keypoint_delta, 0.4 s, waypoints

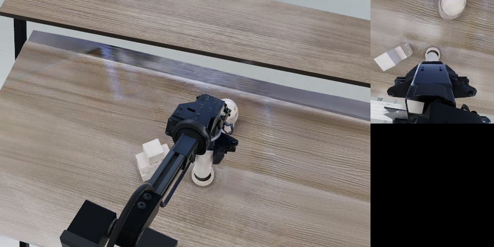R 32 745 320, -1 100 0, 100 1 -6, 29. Camera 852, 0 89 45, 100 0 0

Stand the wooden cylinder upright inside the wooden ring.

R498505499532501500473500503
